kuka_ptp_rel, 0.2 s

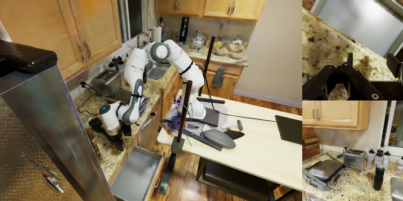R joints 24 43 31 -110 -24 139 37, 321 486 66, -16 -3 -99, -52 85 6, 55. Camera -88 961 964, 29 -71 -64, -92 -38 0

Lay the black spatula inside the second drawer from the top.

PTP_REL {A1 -2.13, A2 -0.01, A3 -1.52, A4 2.21, A5 4.40, A6 -1.57, A7 4.80}
GRIP(55.1)
